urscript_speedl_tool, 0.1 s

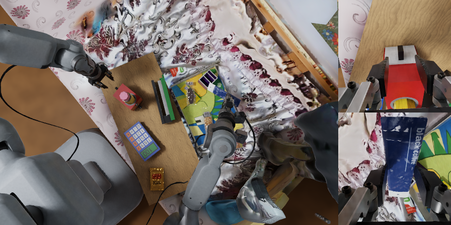R 223 1167 117, 17 78 60, -21 62 -76, 35. L -272 1192 182, 25 95 -19, 63 0 78, 34. Camera 1390, -1 100 5, 100 1 0

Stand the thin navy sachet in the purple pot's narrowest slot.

speedl(in_tool([-0.042, -0.098, -0.019, 0.07, 0.32, -0.65]), a=5) # right
rq_move(184) # right
speedl(in_tool([0.000, 0.000, 0.000, 0.00, 0.00, 0.00]), a=5) # left
rq_move(170) # left
